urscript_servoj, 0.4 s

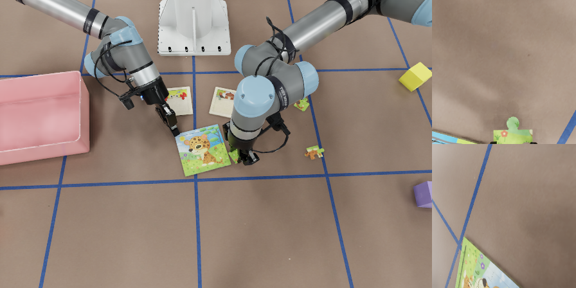R joints 16 -63 82 -34 68 133, 444 -68 18, 60 38 -71, -60 -37 -71, 0. L joints -38 -137 -74 -100 -115 -182, 537 115 45, 0 0 -100, 87 50 0, 39. Camera 849 2 815, -41 6 -91, 6 100 4
servoj([0.2796, -1.0997, 1.4339, -0.6003, 1.1896, 2.3286]) # right
rq_move(254) # right
servoj([-0.6593, -2.3887, -1.2843, -1.7443, -2.0047, -3.1807]) # left
rq_move(143) # left

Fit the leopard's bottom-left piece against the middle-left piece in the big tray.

rq_move(255) # right
servoj([-0.6270, -2.6228, -1.0836, -1.7206, -1.9820, -3.6461]) # left
rq_move(254) # left
